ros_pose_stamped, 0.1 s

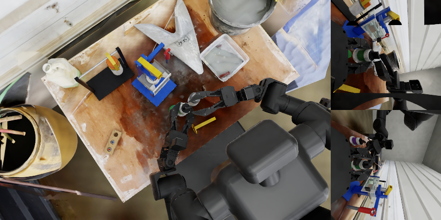R 282 4 182, 31 95 -1, 94 -31 11, 40. L 305 25 130, 64 -74 -22, -76 -58 -29, 46. Camera 226 175 1210, 10 -7 -99, -57 -82 0
right_pose: {position: {x: 0.2815, y: 0.0036, z: 0.1823}, orientation: {x: -0.552, y: -0.447, z: -0.591, w: 0.381}}
right_gripper: {position: 0.0404}
left_pose: {position: {x: 0.3053, y: 0.0255, z: 0.1298}, orientation: {x: 0.653, y: -0.426, z: 0.602, w: 0.173}}
left_gripper: {position: 0.0457}

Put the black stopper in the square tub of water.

right_pose: {position: {x: 0.2854, y: 0.0109, z: 0.1821}, orientation: {x: -0.551, y: -0.449, z: -0.591, w: 0.381}}
right_gripper: {position: 0.0397}
left_pose: {position: {x: 0.3053, y: 0.0255, z: 0.1297}, orientation: {x: 0.653, y: -0.426, z: 0.602, w: 0.173}}
left_gripper: {position: 0.0004}
